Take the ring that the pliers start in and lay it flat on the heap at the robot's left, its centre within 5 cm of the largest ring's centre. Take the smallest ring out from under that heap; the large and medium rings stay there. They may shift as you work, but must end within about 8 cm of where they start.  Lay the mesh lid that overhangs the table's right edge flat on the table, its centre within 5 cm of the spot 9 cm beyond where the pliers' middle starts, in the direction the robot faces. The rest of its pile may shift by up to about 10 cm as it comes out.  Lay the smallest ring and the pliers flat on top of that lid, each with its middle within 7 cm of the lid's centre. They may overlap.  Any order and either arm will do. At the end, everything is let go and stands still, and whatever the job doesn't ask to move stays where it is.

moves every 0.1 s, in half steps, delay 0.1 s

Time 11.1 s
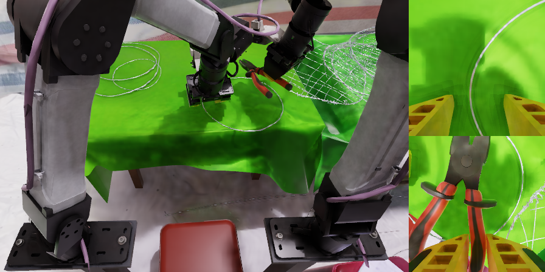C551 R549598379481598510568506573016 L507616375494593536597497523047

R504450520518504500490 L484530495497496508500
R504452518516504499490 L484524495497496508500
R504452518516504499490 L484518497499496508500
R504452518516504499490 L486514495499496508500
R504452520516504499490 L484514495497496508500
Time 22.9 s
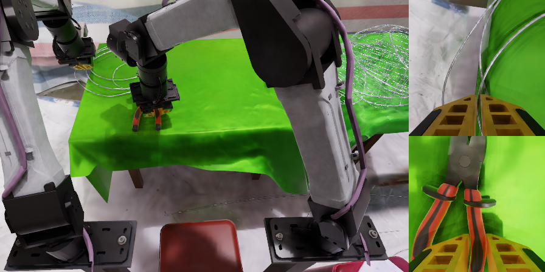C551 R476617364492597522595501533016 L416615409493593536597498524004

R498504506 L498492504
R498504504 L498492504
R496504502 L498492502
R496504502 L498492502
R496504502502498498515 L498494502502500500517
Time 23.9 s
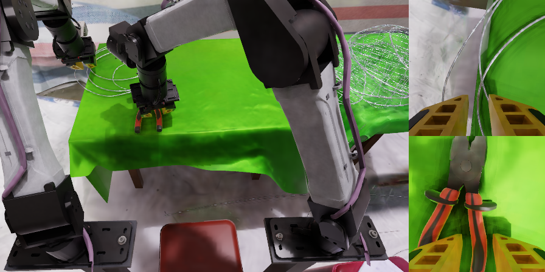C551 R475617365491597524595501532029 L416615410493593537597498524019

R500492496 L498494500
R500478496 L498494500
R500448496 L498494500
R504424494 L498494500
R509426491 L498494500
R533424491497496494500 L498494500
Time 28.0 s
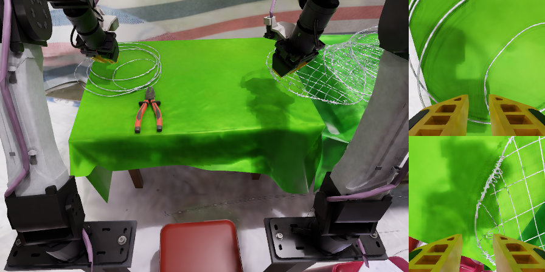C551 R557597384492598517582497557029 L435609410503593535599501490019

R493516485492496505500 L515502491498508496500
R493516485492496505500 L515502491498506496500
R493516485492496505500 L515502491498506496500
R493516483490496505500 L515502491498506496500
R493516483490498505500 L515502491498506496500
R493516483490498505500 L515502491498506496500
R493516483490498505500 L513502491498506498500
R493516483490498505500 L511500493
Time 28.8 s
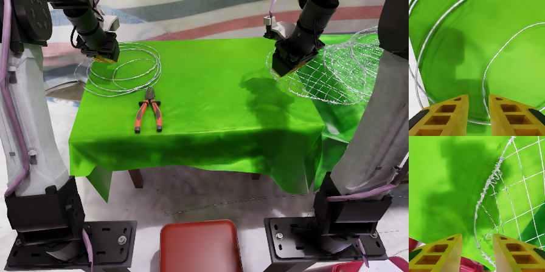C551 R557597384492598517582496558029 L436610409505594535599499488019

R493516483490498505500 L508498495
R493514483492498505500 L506496497
R495508486494498503500 L504496496
R497504488 L504494496
R499504490 L504494496
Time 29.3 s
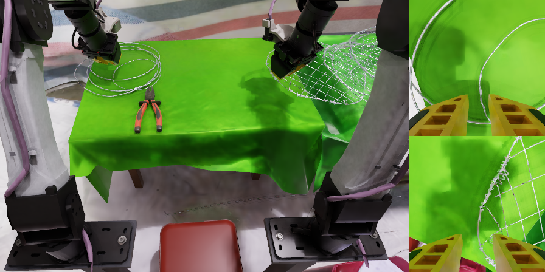C551 R557599383490598515581499558029 L436610409505594535599499487019

R499504490 L504496496
R499504490 L502496496
R499502492 L504496496
R499502492 L504494498
R499502492 L504494498
R499502492 L502494498
R499502492 L504494498
R499502492 L504494498
R501502492 L504494498
R501502494 L502494498
R500500496 L502494498
L502494498
L502494498
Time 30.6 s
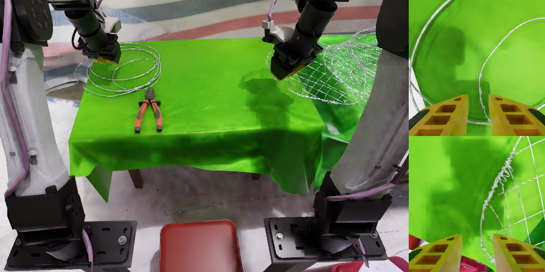C551 R556599382490599514581500559029 L436610409505594535599499487019

R502504498500500500495 L502500498500500500515
R502510498500500500495 L504506500502500500515
R504522496 L504520502500498500508
R506528499 L502530504
R506528504 L499530508
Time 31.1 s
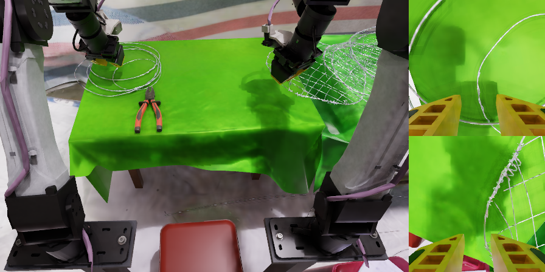C551 R557602380490599511581502559025 L437612409505594535599499486033

R505522510 L499536506
R503518514506500501500 L500538504
R503518514 L500542502
R501520512 L500544502
R501516512 L500544500
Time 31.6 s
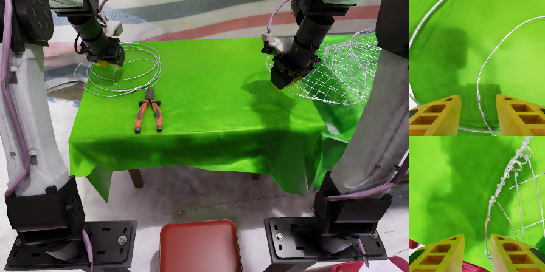C551 R557606380490599511581502559025 L437613410505593537599500486033

R501516510 L498546500
R501514512 L498550498
R503512510 L500548498494496499500
R503508510 L498546496494496499500
R503506508 L500544496494496499500
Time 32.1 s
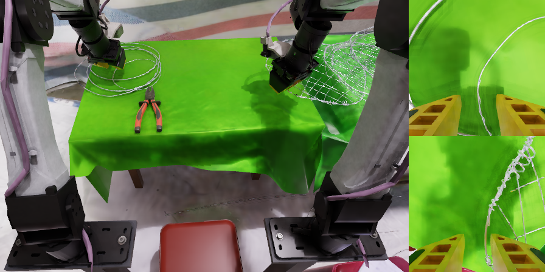C551 R557608380489599511581502559025 L437615410505592538599500486033

R503504508 L498542496494496499500
R503504508 L498538498494496499500
R503504508 L498536498494496499500
R503504508 L498538496492496499500
R503504508 L498538496492496499500
R503504508 L498538496492496499500
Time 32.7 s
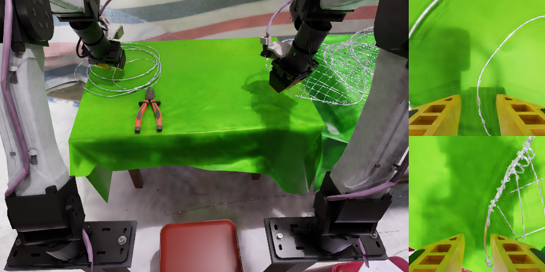C551 R557608380489599512581502559025 L437615410505592538599500486033

R503502506 L498538496492496499500
R504502504 L498538496492496499500
L498532498494496499500
L498516500
R500500500 L500500500500500500500
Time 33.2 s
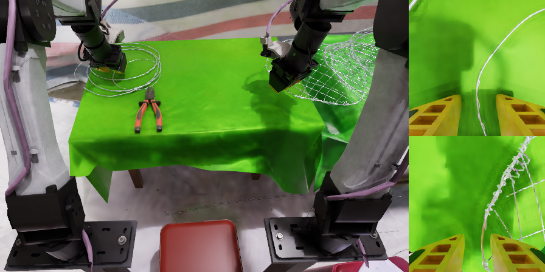C551 R557609381489599513581501559025 L437618409505593536599499487033

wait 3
R500500500500500500475 L500506500500500500467
R500500500500500500475 L500512500500500500467
R500500498500500500492 L500512500500500500486
R499502494 L500512498
R499500492 L500512498
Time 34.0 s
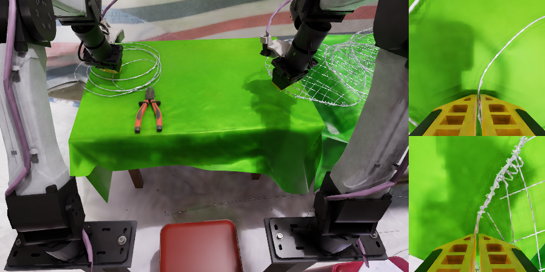C551 R557608382490598514580500560002 L437618410505593537599499487003

R499502492 L500512496
R499502492 L500512496
R499502492 L500512496
R499502492 L500512496
R499502492 L500512496
R499500492 L500512496
R499500492 L500510496
R499500494 L500512496
R499500494 L500512496
R499500494 L500512496
R499500494 L500512496
R499500494 L500510496
R499500494 L500512496
R499500494 L500512496
R499500494 L500512496
R499500494 L500512496
R499500494 L501512494
R499498494 L501512494
R499498494 L501510494
R499498494 L501512494
R499498494 L501512494
R499498494 L501510494
R495496494 L499504494500500504498
R488492495 L499498494503500506498
R473486492 L498478496513500517498
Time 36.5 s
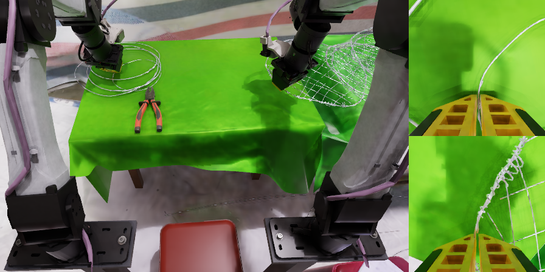C551 R557609382490598515581499559002 L437618410505592538599500487003

R459480490 L498460496520500526498
R433476488 L496442498527500534498
R415476487 L492426503535500541498
R403476488500494502498 L481412516542500544498
R400474492504492502498 L472402526548498548498
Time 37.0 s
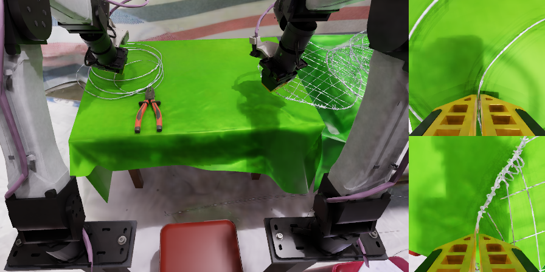C551 R546608379492599511583501556002 L440615407493587549598515487003

R428474500506492504498 L472416528539498539498
R429472508510494505498 L463416533539496539498
R423472512510494505498 L455414538543496542498
R429472514512494505498 L457418531537496537498
R414474515512492505498 L452414540537496535498
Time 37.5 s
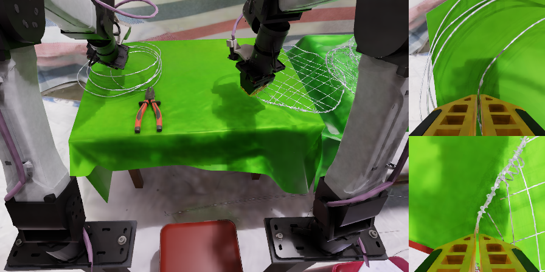C551 R532607374491599508582503557002 L437609410480575564593534490003

R416478521514492503498 L443414551535496535498
R427478530516492501498 L448420550532496529498
R419482529516492501498 L443430555526496522498
R417486529516492501498 L435442561519496516498
R423486530516492499498 L435448559515496511498
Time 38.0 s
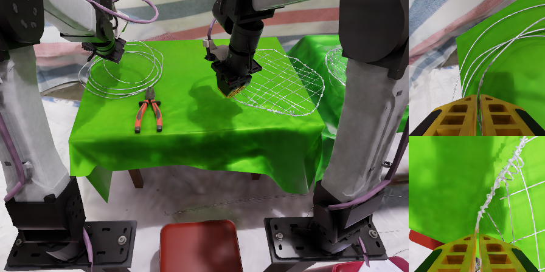C551 R518606371490599506582505557002 L431603417471564571588547493003

R415486529516492499498 L446436548508496503498
R411486527516492499498 L461426533500498496498
R423486530516492499498 L474430524497500492498
R419490527516492499498 L488450495485498485498
R419492527516492499498 L501480466472498478498
